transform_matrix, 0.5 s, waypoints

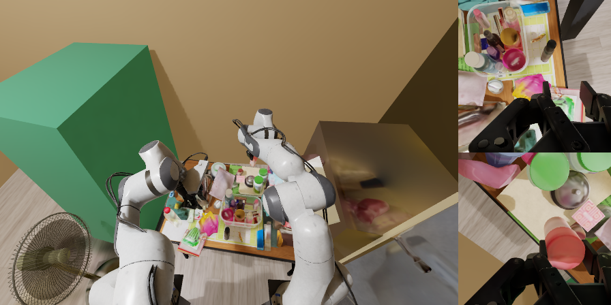R 677 -137 211, 1 4 -100, -68 74 2, 42. L 286 118 352, -9 -43 -90, -98 20 0, 39. Camera -102 -3 1123, 66 2 -75, 5 -100 2
right matrix: -0.736 -0.677 0.009 0.677 -0.676 0.736 0.041 -0.137 -0.034 0.024 -0.999 0.211; gripper: 0.042
left matrix: -0.182 -0.979 -0.092 0.286 -0.880 0.204 -0.428 0.118 0.438 0.003 -0.899 0.352; gripper: 0.039

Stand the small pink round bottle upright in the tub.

right matrix: -0.592 -0.806 -0.002 0.606 -0.806 0.592 -0.006 -0.101 0.006 -0.002 -1.000 0.226; gripper: 0.002
left matrix: -0.183 -0.979 -0.092 0.285 -0.880 0.205 -0.428 0.119 0.438 0.003 -0.899 0.352; gripper: 0.040
